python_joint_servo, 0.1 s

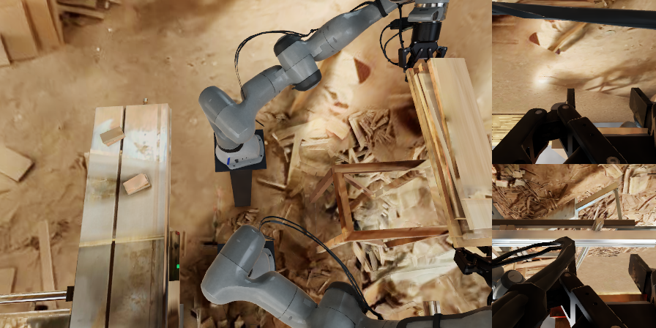R joints 38 -93 25 -65 79 55 48, -618 -251 507, 0 69 -73, -100 0 0, 56. L joints -38 -94 -24 -65 -81 54 -46, -618 264 504, 0 -69 -73, 100 -1 1, 56. Camera -33 322 1355, -2 -35 -94, -100 7 0
right.servo_j([0.655, -1.631, 0.434, -1.134, 1.387, 0.956, 0.842])
right.gripper.move(0.056)
left.servo_j([-0.663, -1.638, -0.416, -1.136, -1.406, 0.945, -0.808])
left.gripper.move(0.056)

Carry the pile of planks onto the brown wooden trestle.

right.servo_j([0.653, -1.645, 0.485, -1.111, 1.388, 1.012, 0.888])
left.servo_j([-0.678, -1.638, -0.517, -1.119, -1.361, 1.033, -0.859])
